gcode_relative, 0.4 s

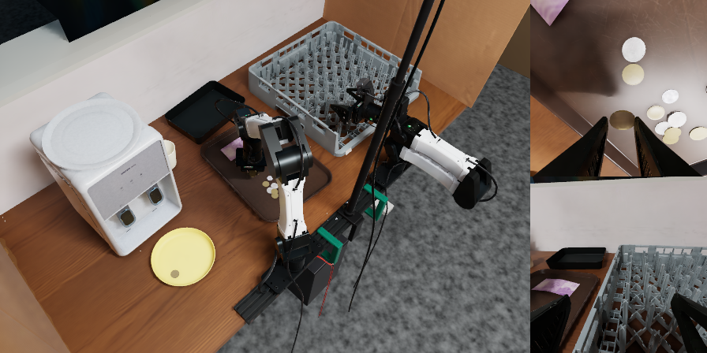R 242 -233 188, 99 11 -8, 11 -99 -2, 93. L 305 115 55, 8 -4 -100, -70 -72 -2, 25. Camera -302 672 1134, 42 -42 -80, -70 -71 1

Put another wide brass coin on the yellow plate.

T2 G91 G1 X-1.5 Y6.1 Z-0.3 A0.1 B0.2 C-0.1 S20.4
